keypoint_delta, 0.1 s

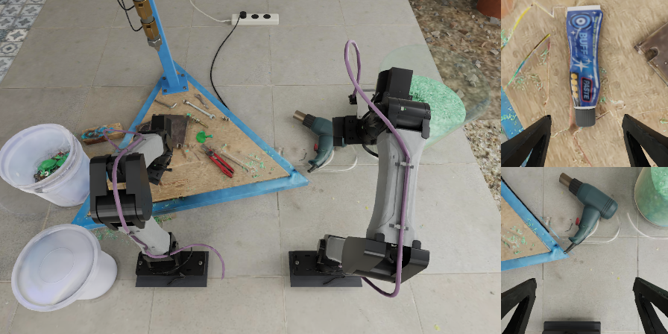R 263 605 412, 0 89 46, 100 -1 2, 90. L -332 849 432, -44 89 10, 27 3 96, 66. Camera 904, 0 89 46, 100 0 0

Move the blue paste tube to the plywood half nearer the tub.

L492492500491493508494496498
